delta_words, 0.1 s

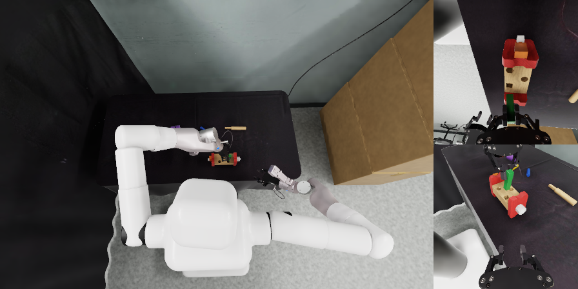R 233 1107 236, -71 57 41, 49 -1 87, 33. L 68 1060 322, 39 92 -8, -4 11 99, 14. Camera 1189, 1 94 35, 100 -1 0

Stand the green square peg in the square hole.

R right 0 tipaway 0 open 1 L right 2 down 9 near 2 tipnear 1 close 14
